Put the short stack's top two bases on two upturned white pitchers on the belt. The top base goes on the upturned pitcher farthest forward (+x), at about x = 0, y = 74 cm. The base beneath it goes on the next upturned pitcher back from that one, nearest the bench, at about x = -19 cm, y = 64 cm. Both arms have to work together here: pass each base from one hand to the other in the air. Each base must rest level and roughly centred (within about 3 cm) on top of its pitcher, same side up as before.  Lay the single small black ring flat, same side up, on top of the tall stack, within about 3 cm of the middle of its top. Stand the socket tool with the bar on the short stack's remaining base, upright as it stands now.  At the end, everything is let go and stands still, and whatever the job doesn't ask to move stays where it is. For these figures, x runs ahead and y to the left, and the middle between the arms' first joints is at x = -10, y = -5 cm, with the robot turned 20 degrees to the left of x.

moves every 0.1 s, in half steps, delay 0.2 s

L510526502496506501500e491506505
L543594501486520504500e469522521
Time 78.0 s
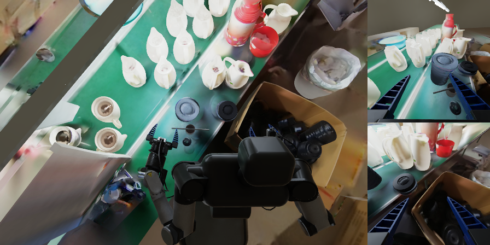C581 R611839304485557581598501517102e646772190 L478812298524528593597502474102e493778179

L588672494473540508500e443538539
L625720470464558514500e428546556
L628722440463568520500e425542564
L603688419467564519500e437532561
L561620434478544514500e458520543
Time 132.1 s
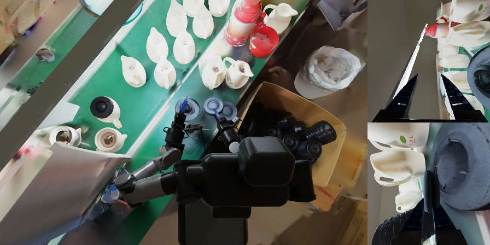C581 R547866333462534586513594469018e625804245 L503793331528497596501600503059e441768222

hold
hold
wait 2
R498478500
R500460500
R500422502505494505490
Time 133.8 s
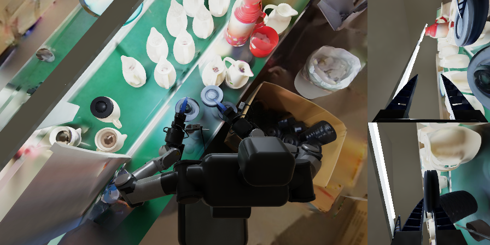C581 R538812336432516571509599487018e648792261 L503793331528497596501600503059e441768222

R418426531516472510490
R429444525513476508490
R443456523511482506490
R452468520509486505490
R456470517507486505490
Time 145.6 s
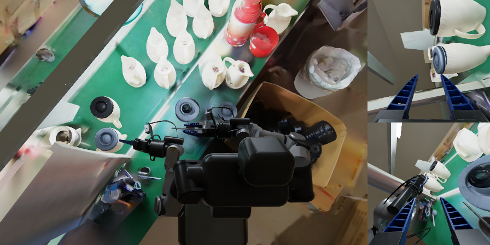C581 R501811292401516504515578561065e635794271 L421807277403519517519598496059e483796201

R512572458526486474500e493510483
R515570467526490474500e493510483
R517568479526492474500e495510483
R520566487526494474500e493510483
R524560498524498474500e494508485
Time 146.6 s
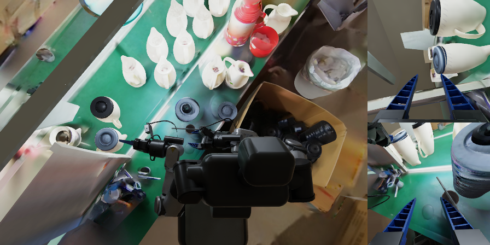C581 R512845287420559513535527590065e633798263 L421807277403519517519598496059e483796201

R524520525518506485500e496506488
R522514523516506487500e496504490
R520510521514506488500e496504490
R517506518511506490500e495504493
R510502515509504495500e497502494
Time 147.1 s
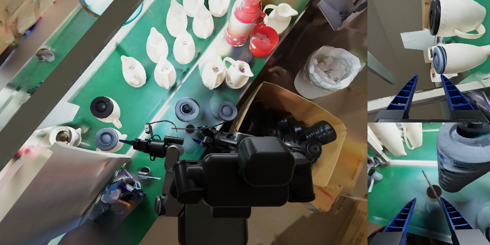C581 R519851295431566529543506590065e632799261 L421807277403519517519598496059e483796201

R508502511507502495500e497502496
R505500503e497502496
Re498502498
R498496500
hold
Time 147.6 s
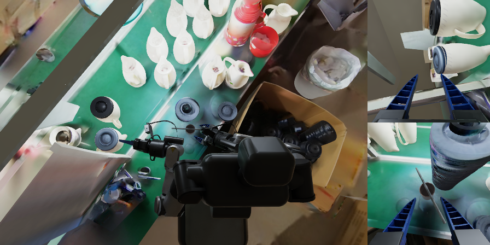C581 R522852297434567533545500589065e632800260 L421807277403519517519598496059e483796201

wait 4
R490510504500502500514
R485524506500502500514
R481538507500500500508
R479546505
R475544508
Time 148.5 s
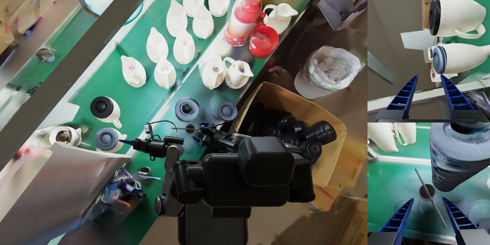C581 R519855299434567534546500589078e629801259 L421807277403519517519598496059e483796201

R477536510
R483526509
R485520506
R485516506
R487514506
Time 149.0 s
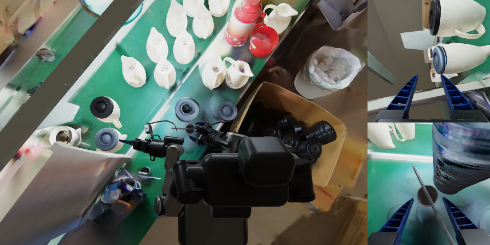C581 R514863301434567534546500589078e623802260 L421807277403519517519598496059e483796201

R492510503e493496517
R494510501e495494517
R494510503
R495510505
R490508504
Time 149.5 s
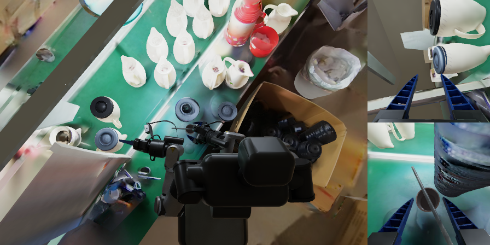C581 R511865302434567534546500589078e621801262 L421807277403519517519598496059e483796201

R490508504
R494508501
R498504500500500500460
R500502500500500500460e500496510
R500502500500500500460e500496510
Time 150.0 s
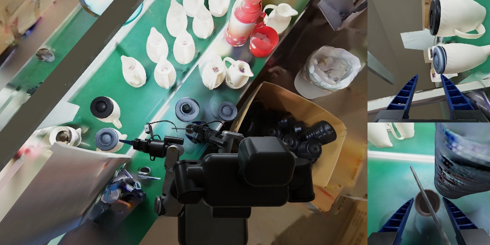C581 R510867303434567534546500589066e619801263 L421807277403519517519598496059e483796201

R500502500500500500460
R500502500500500500460
R502502500500500500460
hold
hold
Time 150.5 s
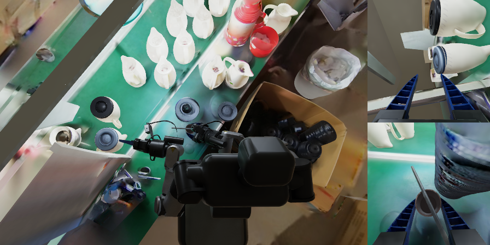C581 R510867303434567534546500589057e621801264 L421807277403519517519598496059e483796201

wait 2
R512488496
R525472490
R540448486500496500490
R552432484500494502490
R557442499502490502490
R552458508502486502490
R552474522504482501490
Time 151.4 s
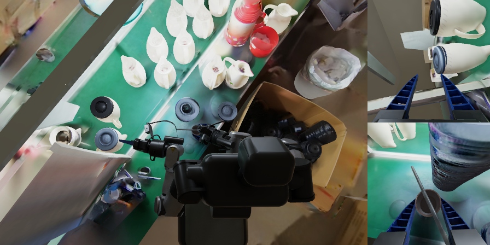C581 R521857299433568530542501591057e632796267 L421807277403519517519598496059e483796201

R551482527502478502490
R553490530502480502490
R552492536504484499490
R552496536504490499490
R549496539504494499490
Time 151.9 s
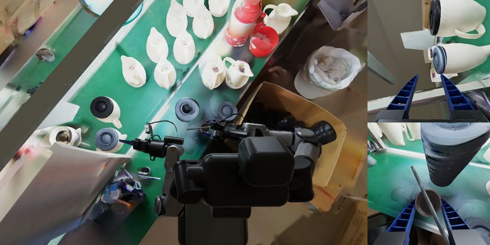C581 R535854304429568519527501596057e646784277 L421807277403519517519598496059e483796201

R549500539502500500490
R547500541
R547500541502504500490
R545500544502506500490
R545500544502508500490
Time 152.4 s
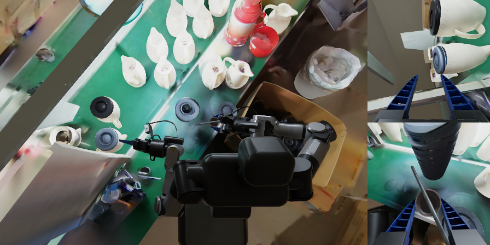C581 R547854314429567520527500596057e653774282 L421807277403519517519598496059e483796201

R543500544502510500490
R543502544500510500490
R541502542500510500490
R525498531502506500490
R520498523502506502490
